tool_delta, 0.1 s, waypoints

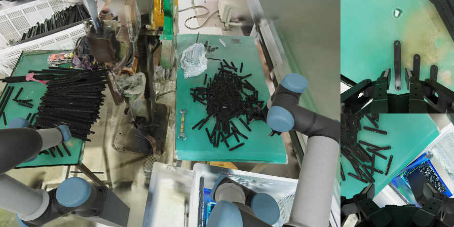R 410 787 432, 0 100 -3, 69 -2 -73, 85. L -659 1072 439, 0 100 0, 77 0 64, 27. Camera 1101, 1 84 54, 100 -1 0

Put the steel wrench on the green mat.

R500500500 L500500499500500500501
